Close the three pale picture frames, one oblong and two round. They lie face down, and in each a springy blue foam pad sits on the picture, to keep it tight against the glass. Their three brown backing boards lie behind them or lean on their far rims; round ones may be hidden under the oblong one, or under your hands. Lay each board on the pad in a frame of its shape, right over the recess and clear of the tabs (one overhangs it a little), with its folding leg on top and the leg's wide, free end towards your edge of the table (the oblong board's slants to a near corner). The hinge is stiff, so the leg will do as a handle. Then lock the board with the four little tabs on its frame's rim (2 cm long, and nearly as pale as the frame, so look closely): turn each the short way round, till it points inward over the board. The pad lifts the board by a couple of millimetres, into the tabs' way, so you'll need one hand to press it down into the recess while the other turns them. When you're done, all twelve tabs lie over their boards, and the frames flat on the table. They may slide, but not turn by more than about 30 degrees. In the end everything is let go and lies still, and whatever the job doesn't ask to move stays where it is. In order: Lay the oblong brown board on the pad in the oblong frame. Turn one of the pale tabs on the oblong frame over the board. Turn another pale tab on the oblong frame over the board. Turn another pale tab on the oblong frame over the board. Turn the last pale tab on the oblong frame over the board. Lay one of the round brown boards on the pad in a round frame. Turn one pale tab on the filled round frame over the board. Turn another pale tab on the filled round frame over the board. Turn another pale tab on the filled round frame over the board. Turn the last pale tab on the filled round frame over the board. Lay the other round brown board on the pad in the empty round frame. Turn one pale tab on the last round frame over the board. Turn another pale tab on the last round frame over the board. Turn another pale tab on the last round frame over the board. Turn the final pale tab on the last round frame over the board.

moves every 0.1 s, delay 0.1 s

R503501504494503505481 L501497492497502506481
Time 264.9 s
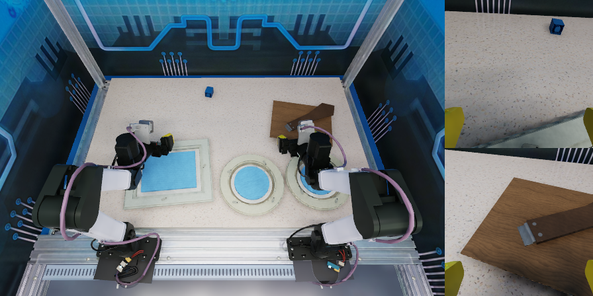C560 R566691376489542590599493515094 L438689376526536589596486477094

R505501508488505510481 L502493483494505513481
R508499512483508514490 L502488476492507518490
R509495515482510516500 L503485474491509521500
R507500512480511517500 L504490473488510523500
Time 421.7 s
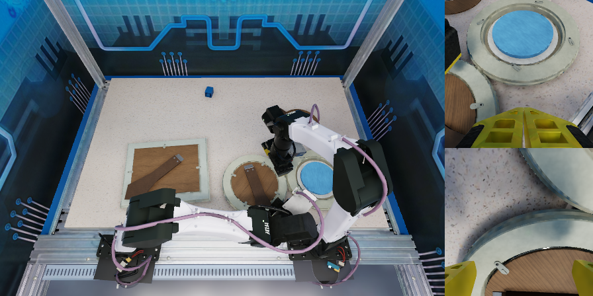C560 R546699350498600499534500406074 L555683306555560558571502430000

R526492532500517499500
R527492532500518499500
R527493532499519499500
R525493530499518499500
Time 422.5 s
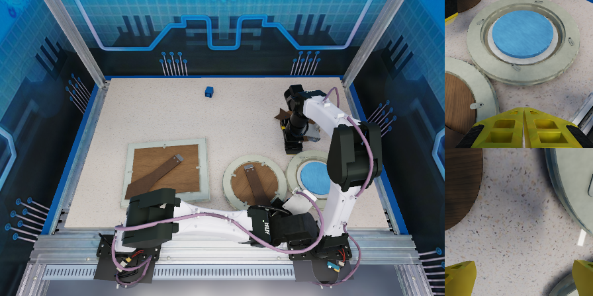C560 R561699373498600502500502400074 L555683306555561558571502430000

R526494528497520500500
R525494526497519501500
R526495526497519501500
R525495524496519501500
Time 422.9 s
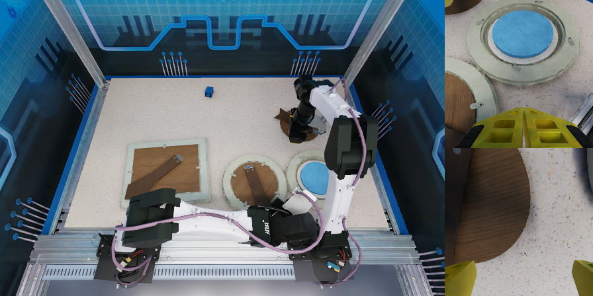C560 R570698385498600504480503402074 L555683306555561558571502430000

R523495523496518501500
R517496512496514501500
R514497506495512501500
R513496505495511501500
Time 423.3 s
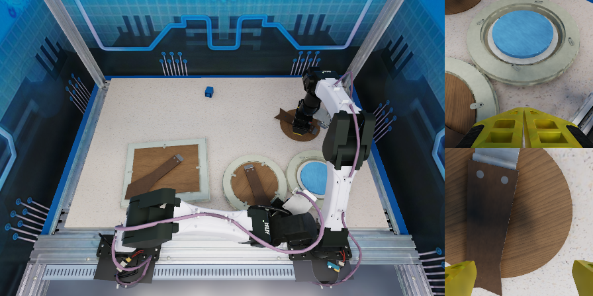C560 R575698393497600504467503405074 L555683306555561558571502430000

R513496509497510501500
R513497506496510500500
R511497502496509500500
R509497502496508500500
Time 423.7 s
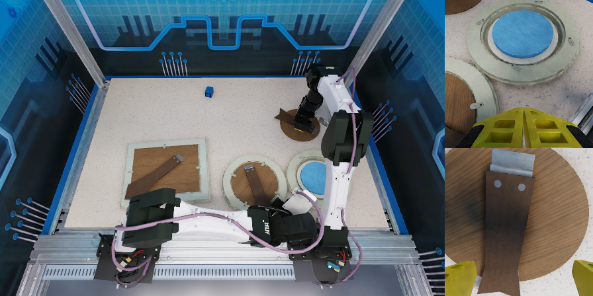C560 R578698397497600504460503408074 L555683306555561558571502430000

R509497500496507500500
R510497501496507500500
R511498500496507500500
R509498499496506500500
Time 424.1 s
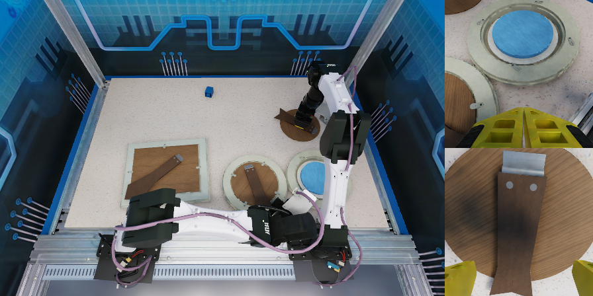C560 R580698400497600504455502411074 L555683306555561558571502430000

R507498496496505500500
R505498494497503500500
R504498493497503500500
R504498494497503500500
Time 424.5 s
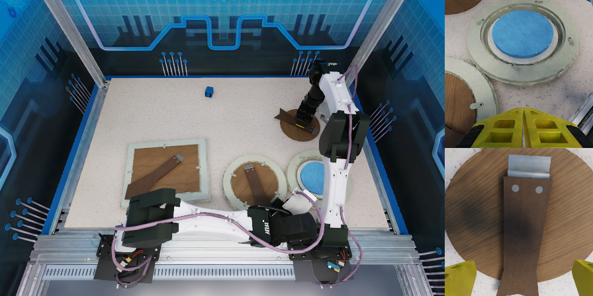C560 R581698401497600504454502411074 L555683306555561558571502430000

R504498494497503500500
R504498495498502500500
R503498497
R502498499
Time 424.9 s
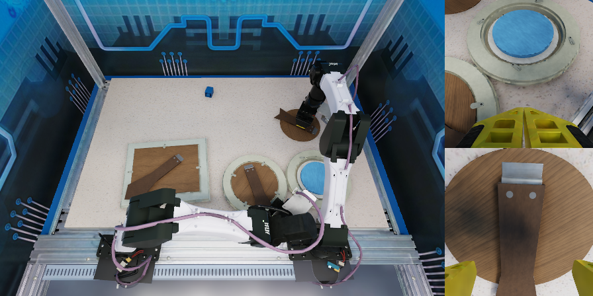C560 R581698399497600501452500412074 L555683306555561558571502430000

R500498500
R500498500
R500498501
R500498501
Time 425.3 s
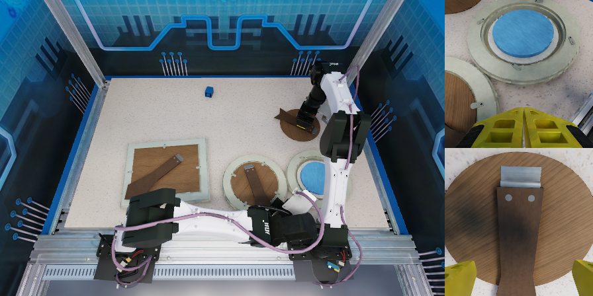C560 R582698399497600501452499412074 L555683306555561558571502430000

R500498501
R500498501
R500498501
R500498501
R500498501
R500498501
R500498501
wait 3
R498508505501500502500
R497515508502499503500
R497516508502499503500
R498522508502499502500
R499526505
R499527504
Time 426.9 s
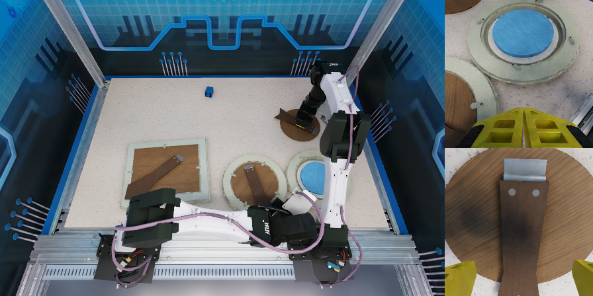C560 R581700400495600502452499412074 L555683306555561558571502430000

R499523505
R500520506
R500518505
R499518504
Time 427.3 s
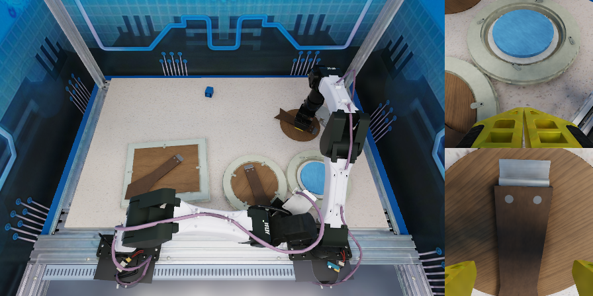C560 R581704400495600502452499412074 L555683306555561558571502430000

R499518504
R499519502
R500519503
R499517502
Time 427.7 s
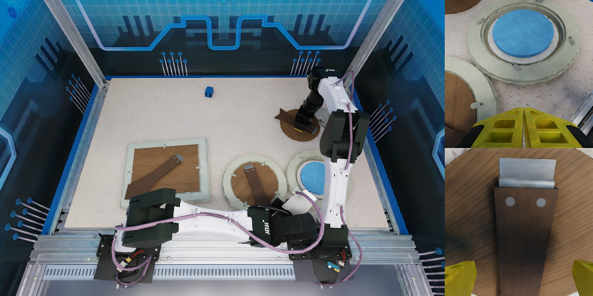C560 R581706400495600502452500412074 L555683306555561558571502430000

R499514503
R499513503
R499512502
R499512502
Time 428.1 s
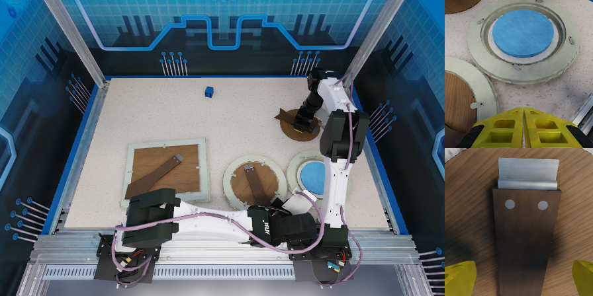C560 R581706400495600503452500412074 L555683306555561558571502430000

R499512502
R499510502
R500507502
R500506500
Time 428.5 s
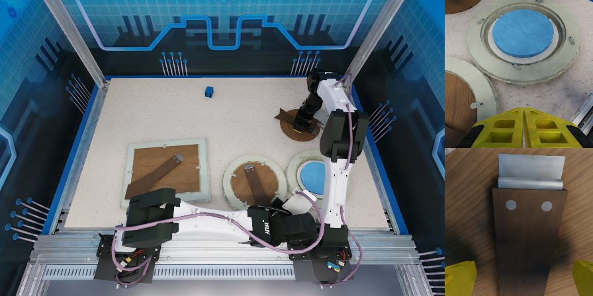C560 R581708401495600504452501412074 L555683306555561558571502430000

R500506499
R500505498
R501503499
hold
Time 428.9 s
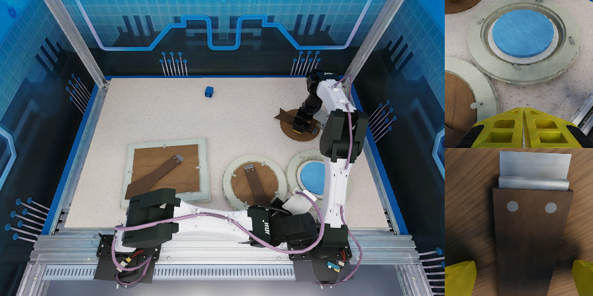C560 R581709401494600503452500412074 L555683306555561558571502430000

hold
hold
hold
R500500499500501500460
R500501499500502500460
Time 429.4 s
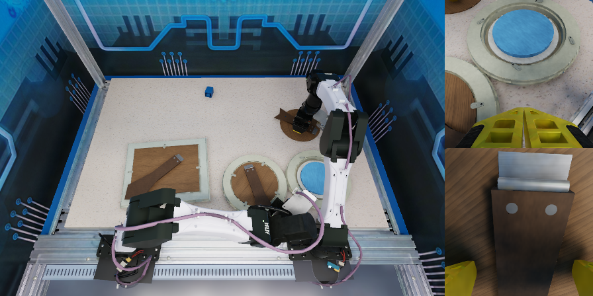C560 R581709401494600503452500412055 L555683306555561558571502430000

R500502499500502500460
R500503499500503500460
R500503499500503500461
R500503499500503500461
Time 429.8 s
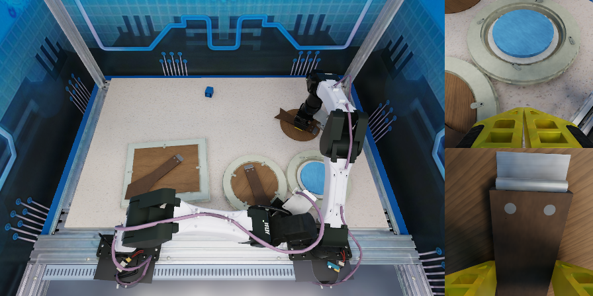C560 R581709401494600503452500412040 L555683306555561558571502430000

R500502499
R500503499
R500503499
R500503499
R500503499
R500502499
R500502499
R500503499
R500503499
R500502499
R500500499500501500490
R500497499500500500490
R500493499
R500488499
R501479493500496499490
R501470487500492499490
R502464481500486499490
R502457474500483498490
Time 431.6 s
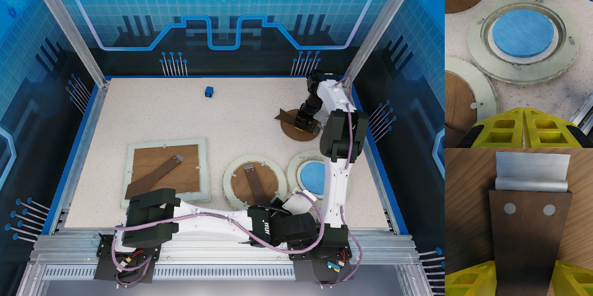C560 R581709400494600502457499410040 L555683306555561558571502430000

R502455469500479498490
R503455467502476498490
R503459467502473498490
R504464466502471498490
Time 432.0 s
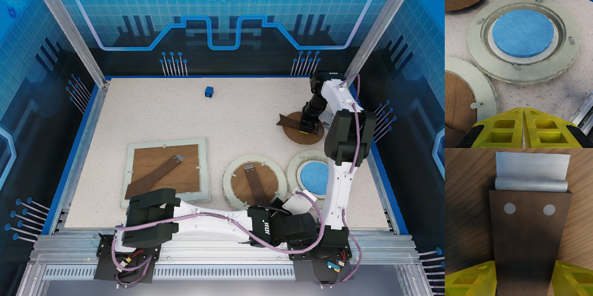C560 R582702391494600498477497403040 L555683306555561558571502430000

R504468469503471498490
R504470469503470498490
R504471471505470498490
R504473474506470498490
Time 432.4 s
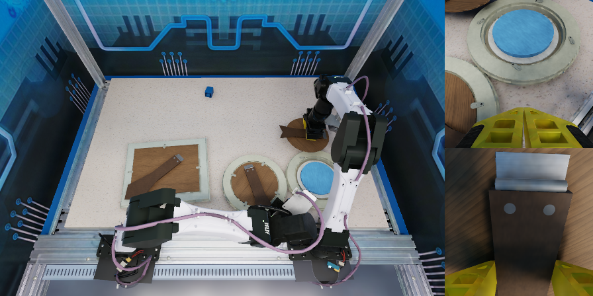C560 R582699380493600493505494400040 L555683306555561558571502430000

R504475475506470498490
R505477477507470498490
R505480477507470498490
R505482477507470498490
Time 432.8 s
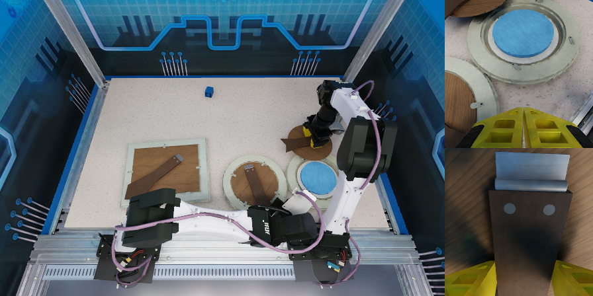C560 R582697371493599491529493405040 L555683306555561558571502430000

R505483478507470498490
R505483478507470498490
R506484478507470498490
R506484478507470498490
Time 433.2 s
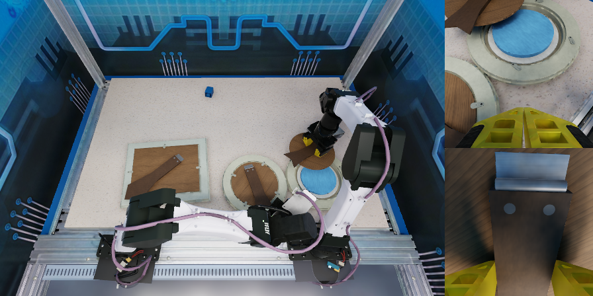C560 R582697360493599489558495418040 L555683306555561558571502430000

R507485478507469498490
R507486478507469498490
R507487477507469498490
R506488477507470498490
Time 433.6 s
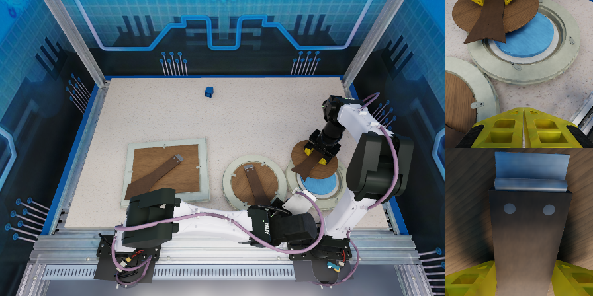C560 R583696351493599487578497438040 L555683306555561558571502430000

R506488477506470498490
R506489477506470498490
R507492479506472498490
R507495481506474498490
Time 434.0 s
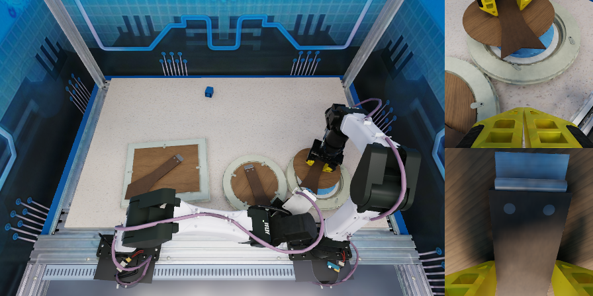C560 R583696342494599486592500461040 L555683306555561558571502430000

R507494490506481498490
R507498497506487497490
R507500502506492497490
R507502501506495497490
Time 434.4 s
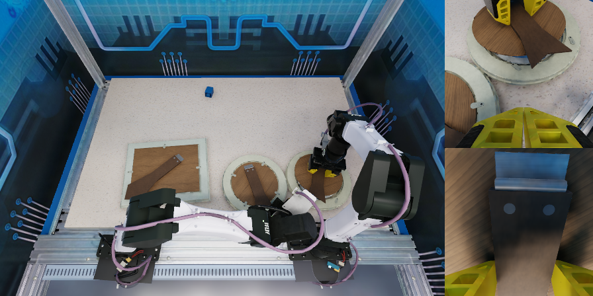C560 R584698338495599486597502475040 L555683306555561558571502430000

R507502502506497497490
R506499504506498496490
R506499505506498496490
R506500505506499496490
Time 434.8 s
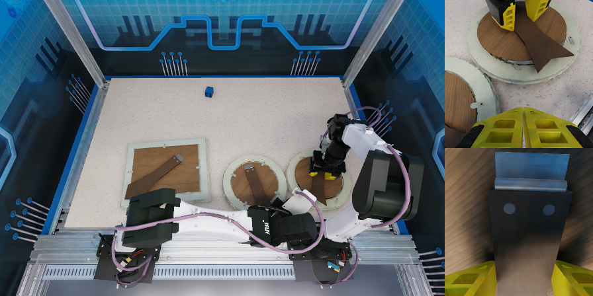C560 R585701337495599486597502477040 L555683306555561558571502430000

R505502504505499497490
R505501503505499497490
R505498504505499497490
R504497504504499497490
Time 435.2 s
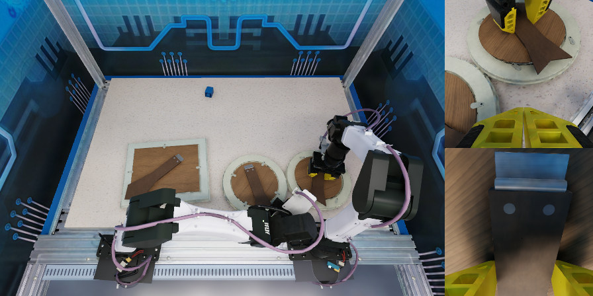C560 R585703337495599487598502478040 L555683306555561558571502430000

R504495504504499497490
R504495503504500497490
R504495503504500497490
R503495503503500497490
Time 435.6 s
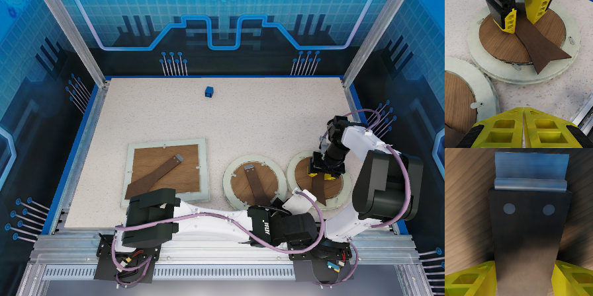C560 R585703338496599488598502478040 L555683306555561558571502430000

R503495502503500498490
R502495502503500498490
R501497501
hold
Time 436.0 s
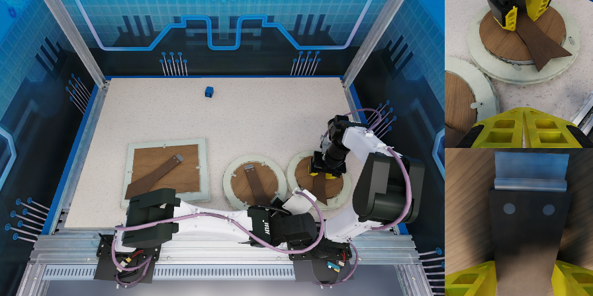C560 R586701338498600491598500478040 L555683306555561558571502430000

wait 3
R500502500499498501490
R502503499499496501490
R502503499499496500490
R501504499
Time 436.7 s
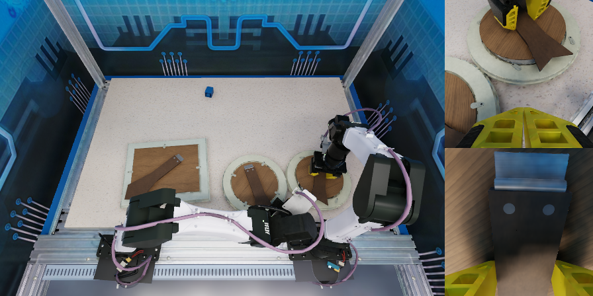C560 R587701338498600491598500480040 L555683306555561558571502430000

R501504499
R501504499
R501504500
R500504500
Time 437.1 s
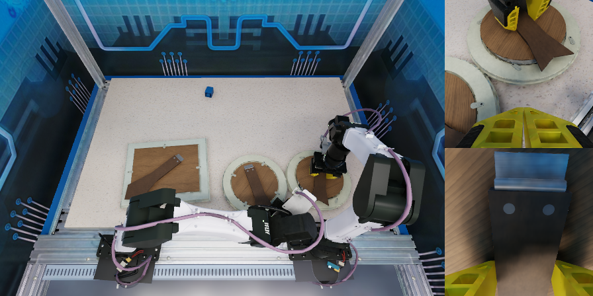C560 R587702338499600491598500481040 L555683306555561558571502430000

R500504499
R500505499
R500505499
R500505499
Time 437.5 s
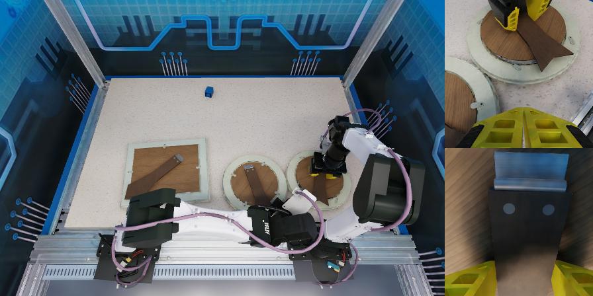C560 R587702338499600492598500481040 L555683306555561558571502430000

R500506499
R500506499
R500507499
R500507500
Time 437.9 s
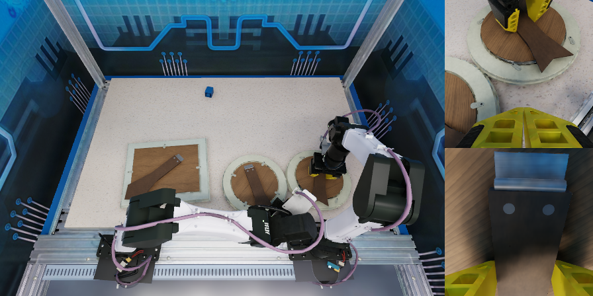C560 R587703338499600492598500482040 L555683306555561558571502430000

R500507499
R500506500
R500506499
R500505499
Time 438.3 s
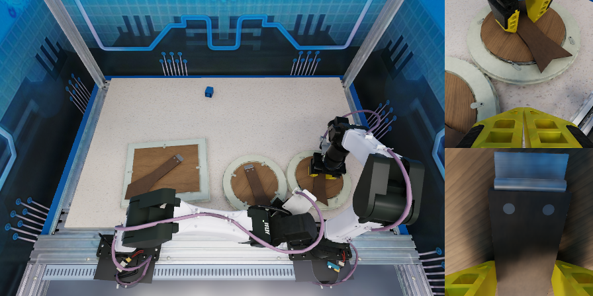C560 R587703338499600492598500482040 L555683306555561558571502430000

R500505499
R500504499
R500502499
hold
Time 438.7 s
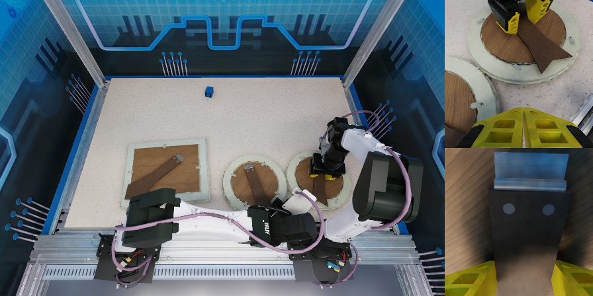C560 R587704338499600491598500482040 L555683306555561558571502430000

hold
R500501500500500501514
R500501500500500501510
R500501500500500501509
hold
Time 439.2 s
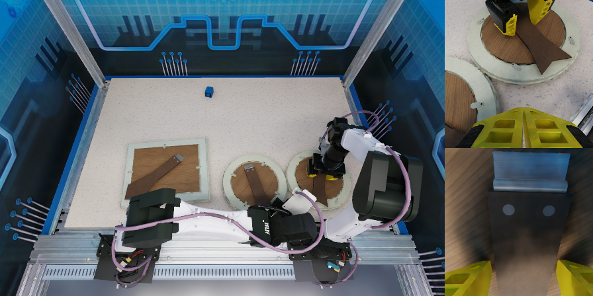C560 R587705338499600491598500482050 L555683306555561558571502430000

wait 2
R499487501 L509506511
R499474502500501500500 L517512522500502499500
R498466503 L523515528
R491470515502506499500 L530516533500504498500
R483479524503511499500 L535512531500506496500
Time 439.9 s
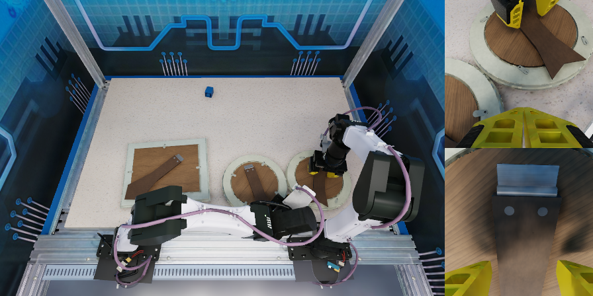C560 R588701340499600492598500482050 L556688312552562559573504431000

R477487529503515499500 L538508527500507495500
R473493534502517499500 L538508526500508495500
R474496536503519499500 L538509527500508495500
R474496540504520499500 L537510528500508496500
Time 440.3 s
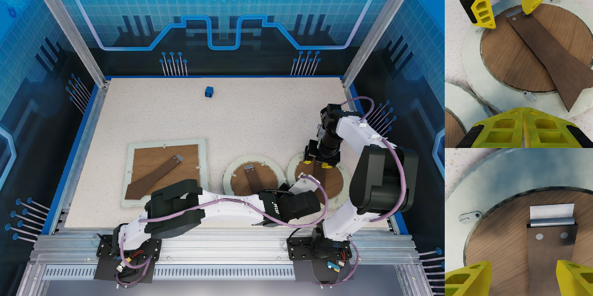C560 R582699349500600494596499472050 L564693322554562558571503430000

R482494529504532499500 L537512530500508496500
R488493519504544499500 L537513530500508496500
R494492510503549500500 L535513528500508496500
R494491508503559500500 L526513517500507496500
